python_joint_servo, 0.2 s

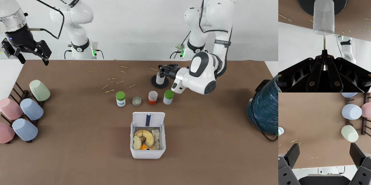R joints 3 -4 -4 -94 0 91 6, 541 -407 372, 1 0 -100, -9 -100 0, 88. L joints -10 15 -10 -122 -44 86 -34, 315 119 125, -75 -52 -41, 57 -82 -1, 3. Camera 1058 -30 889, -59 3 -81, 1 100 2
right.servo_j([0.051, -0.064, -0.066, -1.638, -0.004, 1.597, 0.097])
right.gripper.move(0.088)
left.servo_j([-0.169, 0.254, -0.168, -2.132, -0.760, 1.501, -0.598])
left.gripper.move(0.003)

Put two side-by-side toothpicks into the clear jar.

left.servo_j([-0.168, 0.344, -0.160, -2.096, -0.727, 1.542, -0.549])
left.gripper.move(0.000)
